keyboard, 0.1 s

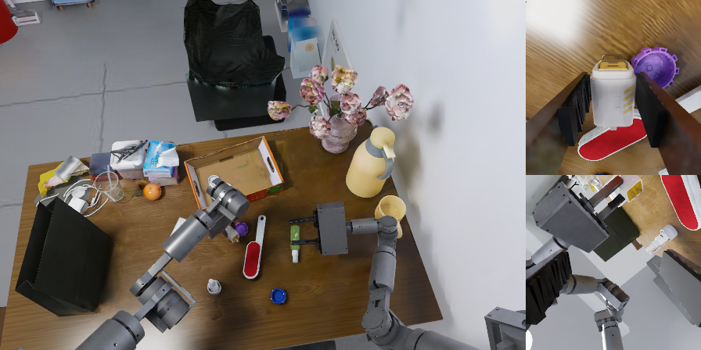R 77 1219 475, -99 14 -3, 13 75 -65, 70. L -144 1307 520, 3 100 -4, 72 0 70, 32. Camera 1381, -2 87 49, 100 2 0

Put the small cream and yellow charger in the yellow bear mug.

R> r3 s8 i4 l3 x1 L> d18 r9 s10 k3 q4 l2 x11
